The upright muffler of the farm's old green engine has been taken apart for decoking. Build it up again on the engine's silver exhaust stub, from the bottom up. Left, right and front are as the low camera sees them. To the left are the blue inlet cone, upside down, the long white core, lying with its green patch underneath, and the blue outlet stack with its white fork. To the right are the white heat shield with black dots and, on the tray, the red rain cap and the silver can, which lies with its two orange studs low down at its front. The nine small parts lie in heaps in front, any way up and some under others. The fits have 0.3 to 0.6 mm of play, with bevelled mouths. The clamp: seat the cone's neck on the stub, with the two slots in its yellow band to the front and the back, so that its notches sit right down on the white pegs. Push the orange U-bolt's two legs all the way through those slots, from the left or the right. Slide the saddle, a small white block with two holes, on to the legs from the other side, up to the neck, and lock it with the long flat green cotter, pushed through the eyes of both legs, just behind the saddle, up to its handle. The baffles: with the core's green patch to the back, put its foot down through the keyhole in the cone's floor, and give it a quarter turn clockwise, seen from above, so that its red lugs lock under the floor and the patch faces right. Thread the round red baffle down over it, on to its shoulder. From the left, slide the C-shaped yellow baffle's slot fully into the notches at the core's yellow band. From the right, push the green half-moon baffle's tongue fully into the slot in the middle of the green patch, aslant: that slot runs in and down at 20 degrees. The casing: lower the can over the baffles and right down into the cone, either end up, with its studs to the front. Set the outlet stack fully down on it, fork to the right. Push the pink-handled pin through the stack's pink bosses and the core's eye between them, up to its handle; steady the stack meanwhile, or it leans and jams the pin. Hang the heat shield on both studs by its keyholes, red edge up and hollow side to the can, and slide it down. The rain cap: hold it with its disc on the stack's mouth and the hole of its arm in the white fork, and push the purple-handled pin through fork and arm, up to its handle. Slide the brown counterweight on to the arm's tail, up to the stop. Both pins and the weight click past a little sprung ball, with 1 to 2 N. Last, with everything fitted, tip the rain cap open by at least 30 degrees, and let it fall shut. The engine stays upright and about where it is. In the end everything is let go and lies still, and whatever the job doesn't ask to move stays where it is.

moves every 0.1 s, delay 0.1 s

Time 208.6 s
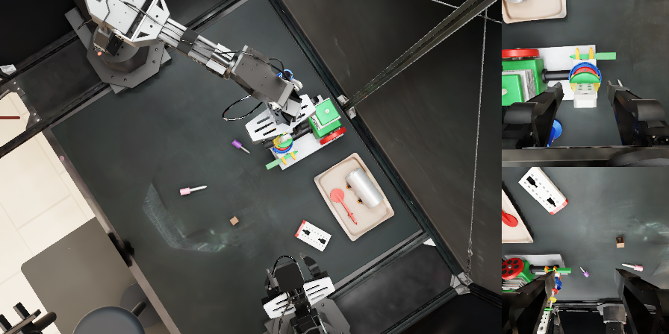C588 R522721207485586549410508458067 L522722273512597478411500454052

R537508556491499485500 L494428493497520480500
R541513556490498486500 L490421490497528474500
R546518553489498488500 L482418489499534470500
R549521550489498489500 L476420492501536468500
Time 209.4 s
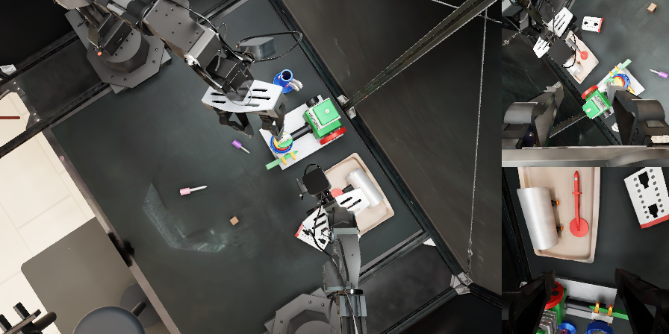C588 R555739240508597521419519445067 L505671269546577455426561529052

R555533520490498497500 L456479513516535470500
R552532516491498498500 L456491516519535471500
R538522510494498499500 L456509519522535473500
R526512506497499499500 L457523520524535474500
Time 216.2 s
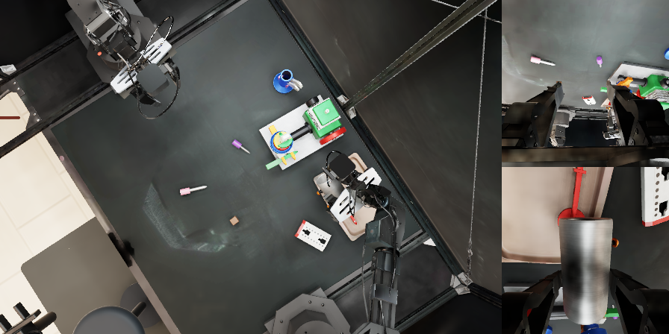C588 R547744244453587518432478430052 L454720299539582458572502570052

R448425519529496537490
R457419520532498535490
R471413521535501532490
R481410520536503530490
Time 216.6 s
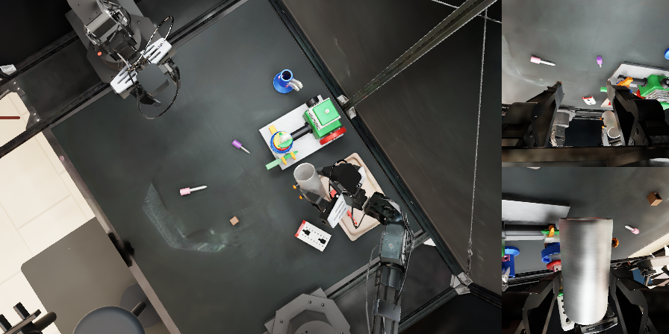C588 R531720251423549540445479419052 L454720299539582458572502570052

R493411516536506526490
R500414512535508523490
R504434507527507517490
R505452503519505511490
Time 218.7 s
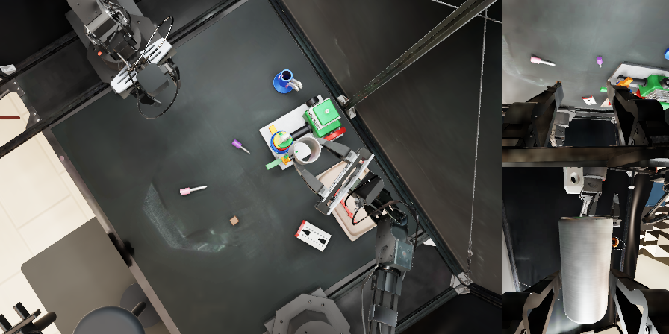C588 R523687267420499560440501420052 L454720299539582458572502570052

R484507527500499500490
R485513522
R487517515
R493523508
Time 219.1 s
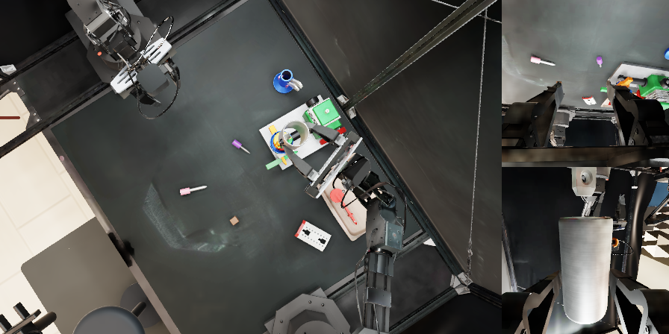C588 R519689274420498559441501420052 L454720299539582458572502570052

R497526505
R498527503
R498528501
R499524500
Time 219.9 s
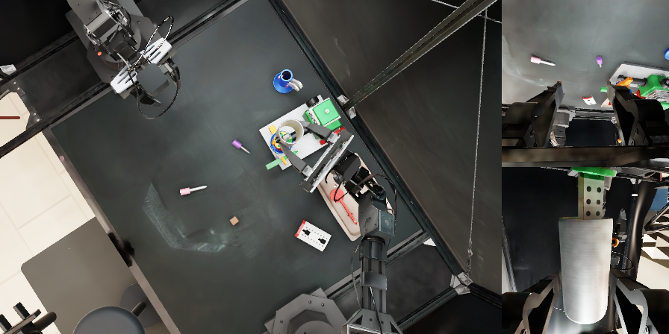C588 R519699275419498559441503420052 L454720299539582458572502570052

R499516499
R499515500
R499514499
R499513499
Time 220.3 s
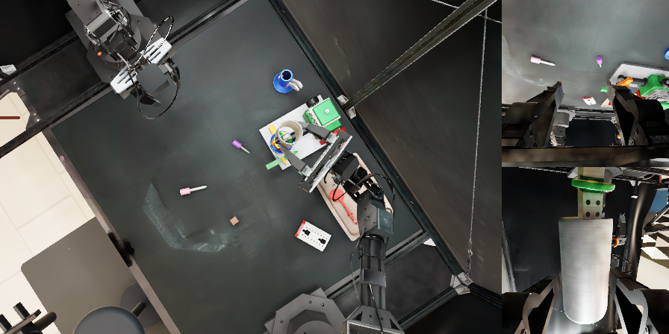C588 R519702275419498559441503419052 L454720299539582458572502570052

R499511499
R499509499
R499509499
R499507499
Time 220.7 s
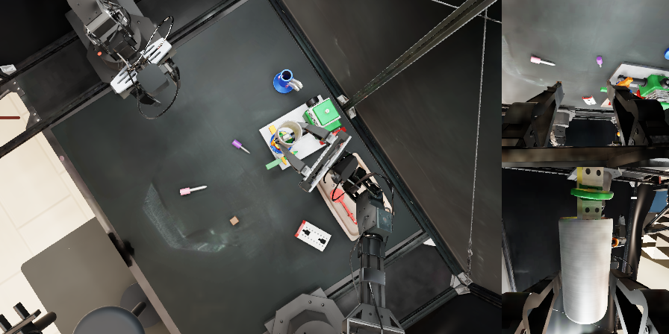C588 R519704275419498559441502419052 L454720299539582458572502570052

R500503499
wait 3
R499502500
R500504500
R500507500
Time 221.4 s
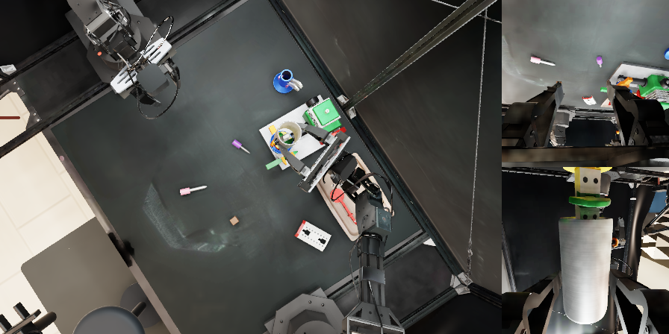C588 R519705275419499559441501419052 L454720299539582458572502570052

R500509500
R501514500
R501518500
R501514500
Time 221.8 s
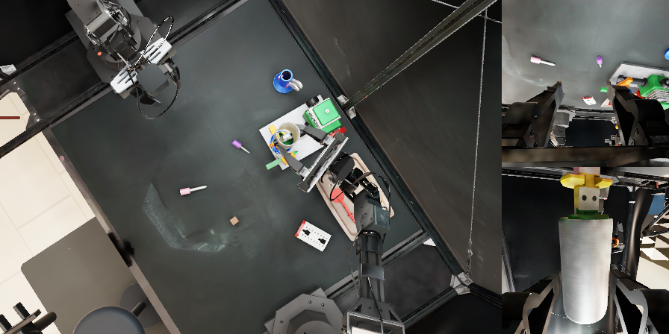C588 R518710275419499559441501419052 L454720299539582458572502570052

R501513501
R501511501
R501510501
R501508500
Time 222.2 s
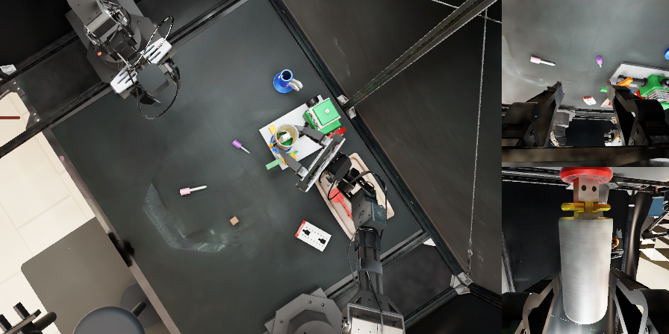C588 R518714275419499559441501419052 L454720299539582458572502570052

R502507500
R501507500
R501508500
R501507500
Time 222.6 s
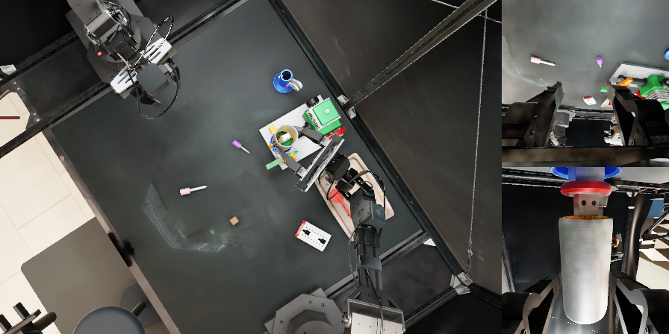C588 R518717275419499559441501419052 L454720299539582458572502570052

R501506500
R501504500
R502503500
R501501500
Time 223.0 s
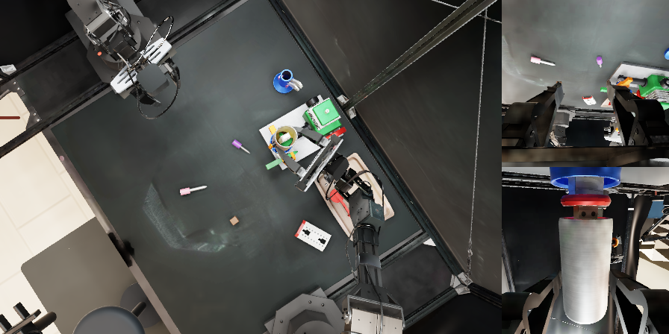C588 R518719275419499558442501419052 L454720299539582458572502570052

hold
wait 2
R501503500
R501505500
R501508500
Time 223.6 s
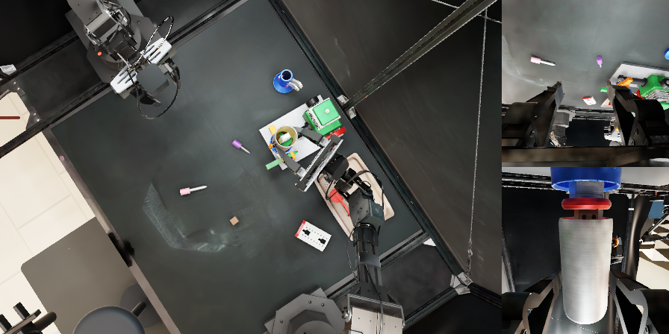C588 R518720275419499559441501419052 L454720299539582458572502570052

R501510500500501500490
R500510501
R500511500
R500510500
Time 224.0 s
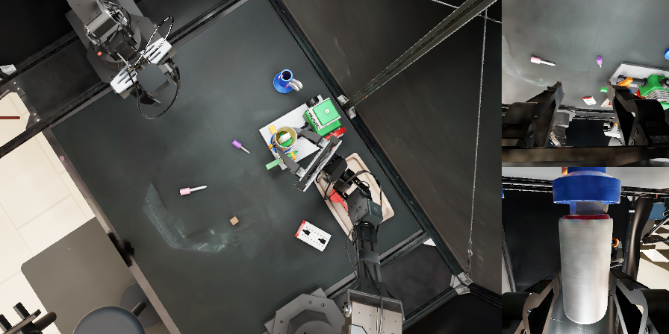C588 R519724275419499559441501419052 L454720299539582458572502570052

R500509500
R500507500
R500507499
R500508499
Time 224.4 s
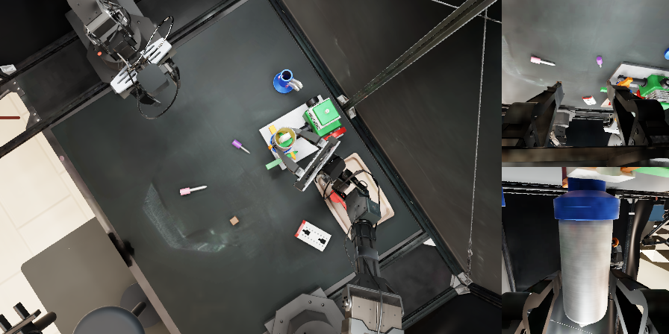C588 R519726275419499559441501419052 L454720299539582458572502570052

R500506500
R500504500
R501503500
hold
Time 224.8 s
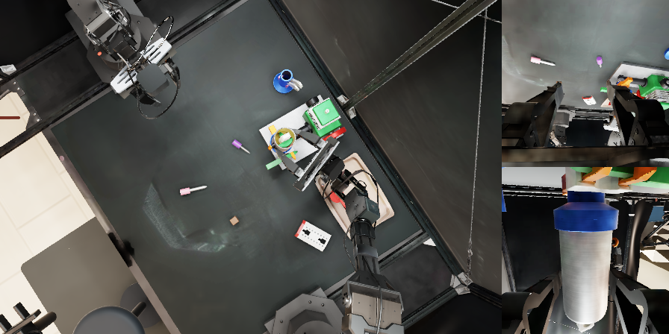C588 R519728275419498559441501419052 L454720299539582458572502570052

hold
hold
hold
R500501500500500500514
R500501500500500500514
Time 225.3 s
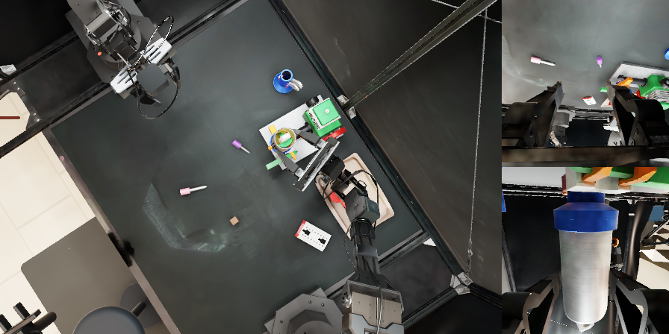C588 R519728275419498559441501419052 L454720299539582458572502570052

R500500500500500500512
hold
hold
hold
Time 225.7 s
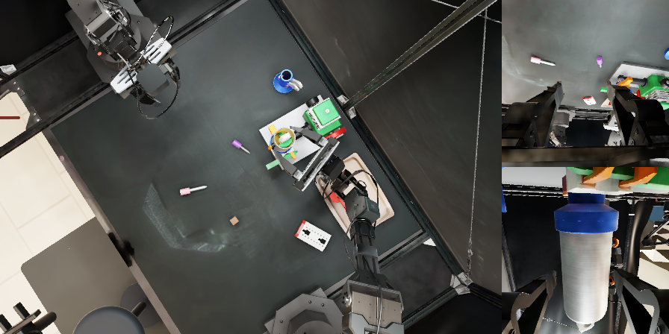C588 R519728275419498559441501419064 L454720299539582458572502570052

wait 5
R509500494 L505501497496491507500
R517499488 L509503493492482513500
R523486482500499498500 L518502491488472518500
R524472479501498497500 L523500488486467520500
R514449474500495493500 L528500488484464521500
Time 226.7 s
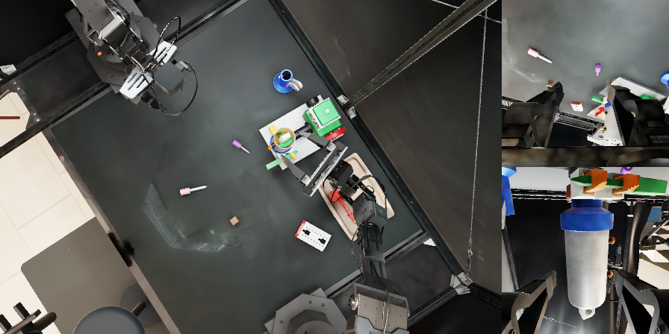C588 R526726270419500559441501419064 L457723296532586459546524586052

R504436471498493490500 L530500488484463521500
R493432462494493486500 L534499491483462521500
R486435455490493483500 L536500493483462520500
R484447447486498480500 L540500496484461519500
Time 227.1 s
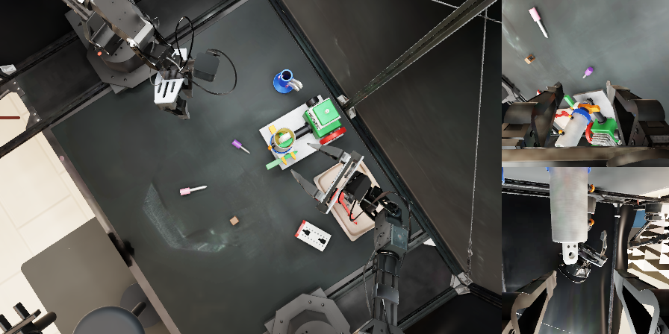C588 R526704258416516552448500415064 L467725292526587457493546589052

R483457444485501479500 L541501498484461518500
R484472438483507478500 L543501501484462518500
R485485436481511478500 L545501503483462517500
R491500435480517479500 L547503508483461517500
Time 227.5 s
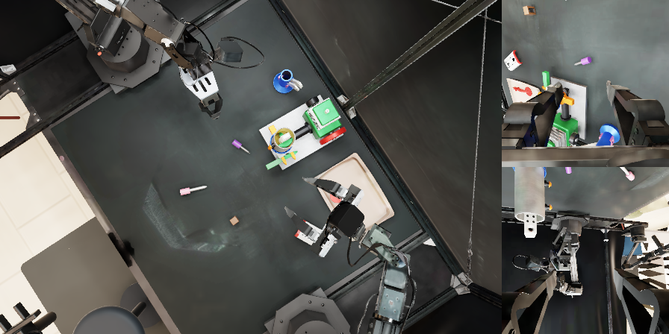C588 R521692236428547550440493420064 L481728291525585454442551563052

R495510437481520481500 L548503511483461517500
R500523443484522483500 L549504516483461516500
R503532448486522485500 L550505519483460515500
R505541456490520487500 L549506524483460515500
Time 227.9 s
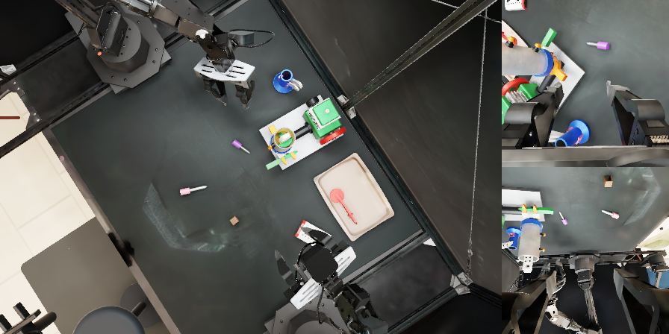C588 R519697214454571553419490442064 L498732296528582451410541516052

R505546462492518488500 L549507527483460515500
R502548472495512489500 L548509532483460515500
R499548479497507489500 L547510536483460514500
R498537488498503491500 L544509538483463513500
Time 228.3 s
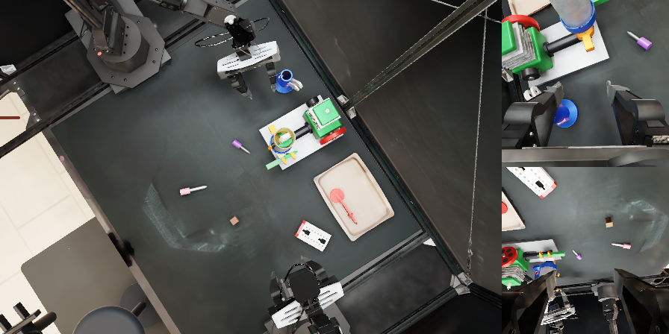C588 R520713201472580553409495460064 L514738306535579450409518464052

R497526493499500493500 L540509538484465511500
R500513500500500496500 L529505530488474507500
R500507503 L521500522492482504500
R499503504 L512494511496491501500
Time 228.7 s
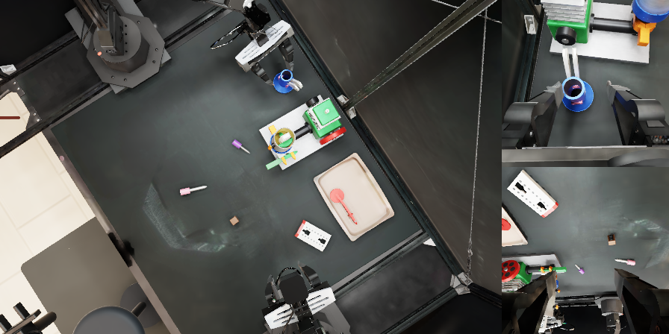C588 R519719199476582552409499460064 L524744317541577452425499434052

R499502504 L508491506498495499500
R499502504 L505490503499498498500
R499501504 L504490502499498498500
R499502503 L504490502499498498500
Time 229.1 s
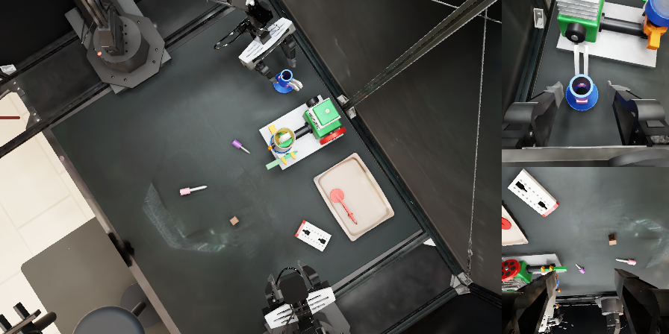C588 R519720199476582553408499460064 L525744318542577452427497432052

R499501502 L504490502
L503491502
L502492501
L502494501
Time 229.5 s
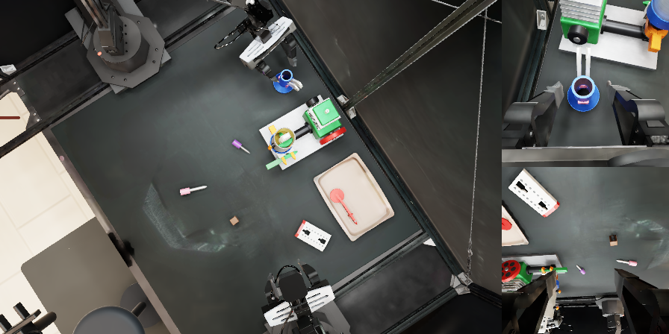C588 R519720200477582552408500460064 L526743318543577452428497431052

L501496500
L501498501
hold
hold
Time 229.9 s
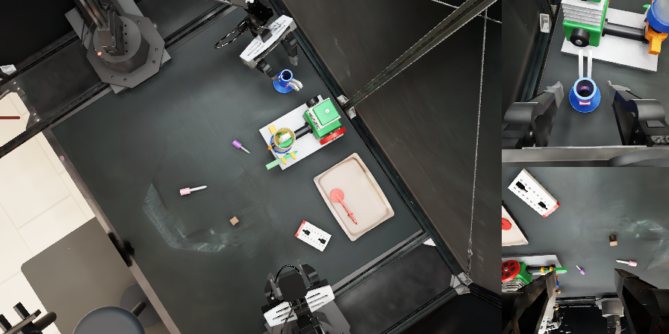C588 R519720200477582552409500460064 L526742319544576452428498431052

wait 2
L500506497
L501512496500502499500
L500512496
L498517496
L497519495
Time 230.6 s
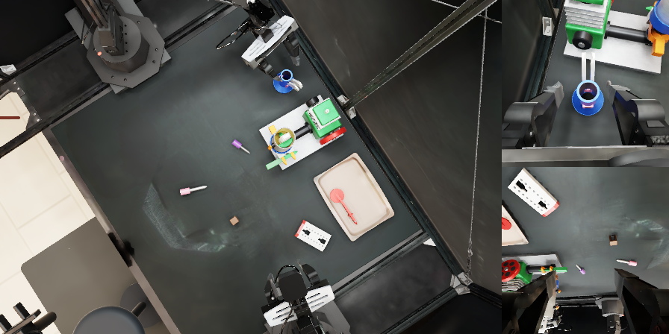C588 R519720200477582553409500460064 L528743319546575452428500431052

L496520495
L495517496500501503500
L494517495500501503500
L494518494500501503500
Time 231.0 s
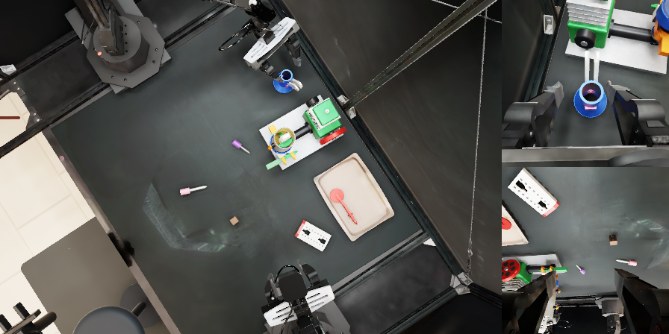C588 R519720200477582553409500460064 L529745319546574452428500430052

L493520494500502503500
L492518494500502503500
L492515494500502503500
L492515494501502503500
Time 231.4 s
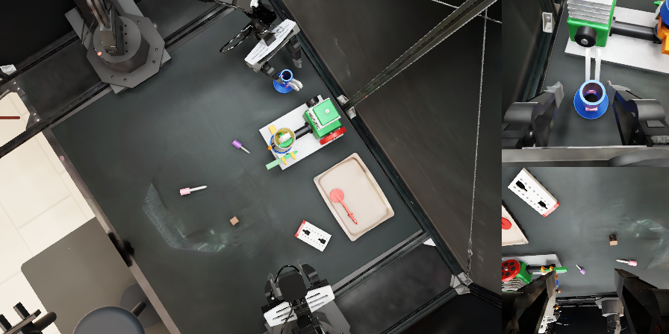C588 R519720200477582553409500460064 L529747318546574452428499430052

L492514494501502503500
L491513495500502503500
L491512495500502503500
L492511496500501503500
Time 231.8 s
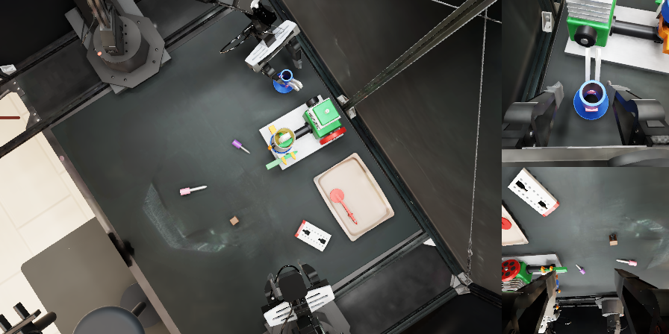C588 R519720200477582553409500460064 L530748318546574452428500431052

L492511495500501503500
L492511496500501503500
L493509496500502503500
L496505498
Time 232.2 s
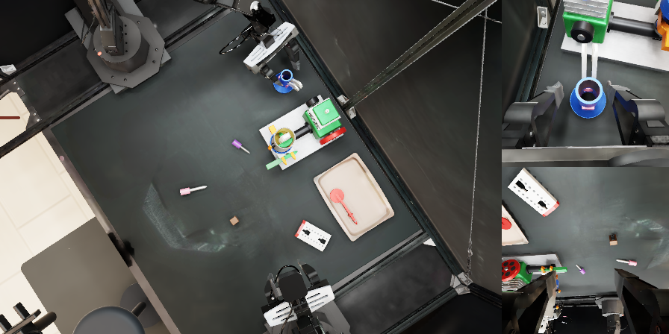C588 R519720200477582553409500460064 L528750317544575451428498431052

L498502499501501501460
L499501499500500500460
L499501499500500500461
L499501500500500500469
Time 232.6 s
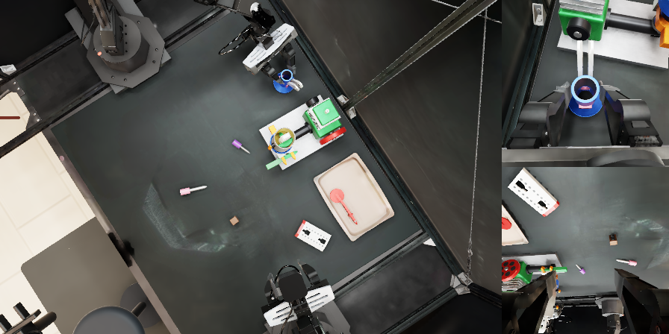C588 R519720200477582553409500460064 L528751317544576451427498431031

L499500500500500500469
L499500500500500500469
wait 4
L500492500
L501483500
